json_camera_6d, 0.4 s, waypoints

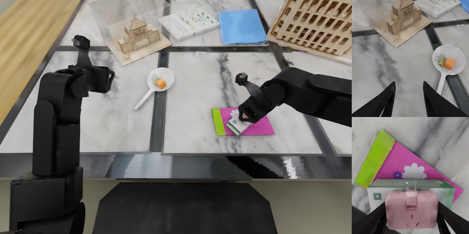R 245 -14 528, -8 38 92, 78 -55 30, 65. L -225 -138 502, 15 -42 90, 98 15 -10, 41. Base. Camera 515, -1 -50 -86
{"right": {"position": [0.245, -0.014, 0.528], "rotation": [-0.621, -0.743, 0.252, 0.780, -0.550, 0.300], "gripper": 0.065}, "left": {"position": [-0.225, -0.138, 0.502], "rotation": [0.092, -0.896, -0.434, 0.984, 0.148, -0.098], "gripper": 0.041}, "base": [0.000, 0.000, 0.000]}

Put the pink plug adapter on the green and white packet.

{"right": {"position": [0.244, -0.014, 0.530], "rotation": [-0.618, -0.744, 0.255, 0.782, -0.545, 0.303], "gripper": 0.058}, "left": {"position": [-0.225, -0.138, 0.502], "rotation": [0.091, -0.896, -0.434, 0.984, 0.148, -0.098], "gripper": 0.042}, "base": [0.000, 0.000, -0.001]}
